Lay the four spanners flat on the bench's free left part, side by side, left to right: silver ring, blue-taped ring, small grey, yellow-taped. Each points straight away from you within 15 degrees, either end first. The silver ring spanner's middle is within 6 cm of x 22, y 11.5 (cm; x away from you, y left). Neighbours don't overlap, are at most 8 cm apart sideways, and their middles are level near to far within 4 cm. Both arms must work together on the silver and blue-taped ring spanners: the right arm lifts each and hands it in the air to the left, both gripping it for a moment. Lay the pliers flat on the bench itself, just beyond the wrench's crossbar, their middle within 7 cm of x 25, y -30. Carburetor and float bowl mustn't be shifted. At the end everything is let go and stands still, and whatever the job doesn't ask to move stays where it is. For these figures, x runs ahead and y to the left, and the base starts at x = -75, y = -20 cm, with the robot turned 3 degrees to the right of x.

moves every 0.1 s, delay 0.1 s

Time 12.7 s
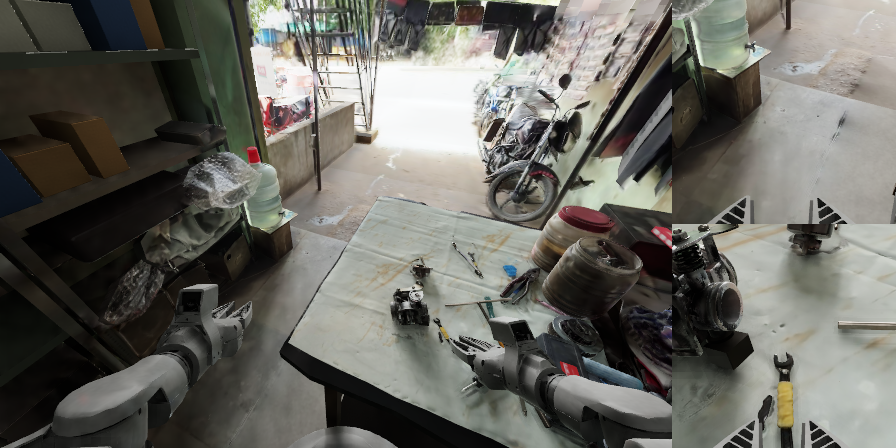C537 R574654328486570570598500519022e568594189 L443624333500558581600500501030e435593187 E500536

R496512527
R498511527
R499508517
R500506507
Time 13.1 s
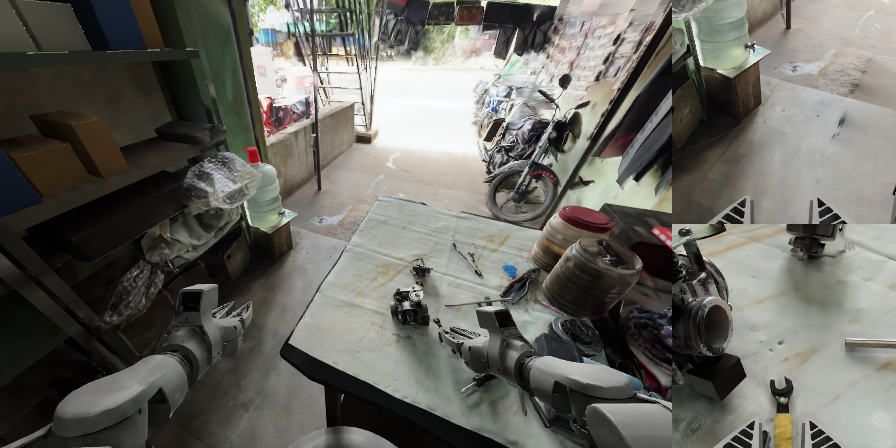C537 R572658337486570570598501519022e569599197 L443624333500558581600500501030e435593187 E500536

R501505499
R500504498
R501505496
R501506495
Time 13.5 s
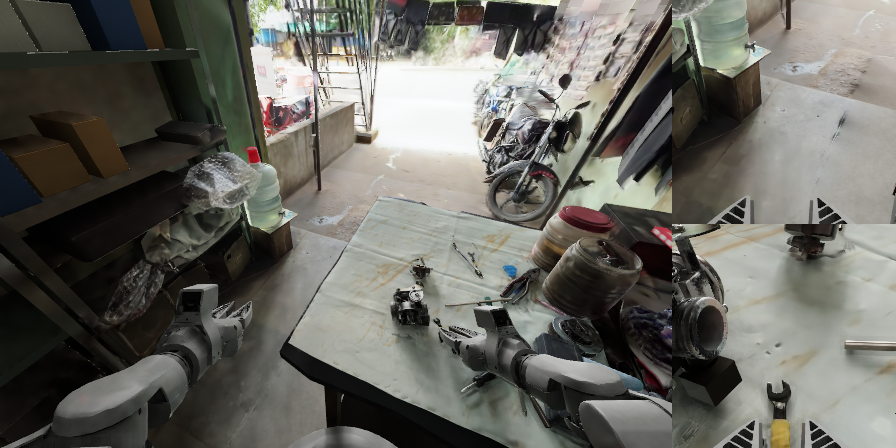C537 R572660337486569571598500519022e569599198 L443624333500558581600500501030e435593187 E500536

R501506494
R501506494
R501507493
R501508492
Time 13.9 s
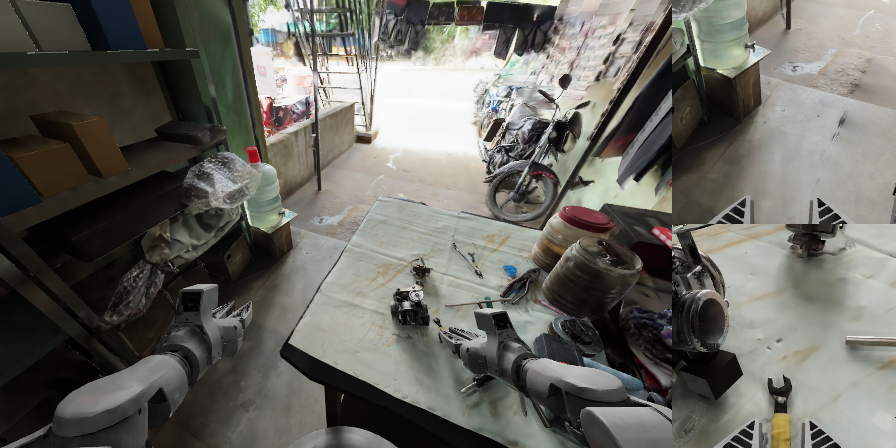C537 R572660337486569571598500519022e568599197 L443624333500558581600500501030e435593187 E500536

R502507492499500499479
R502507491498500499479
R503507492498501499491
R503507493498501499491
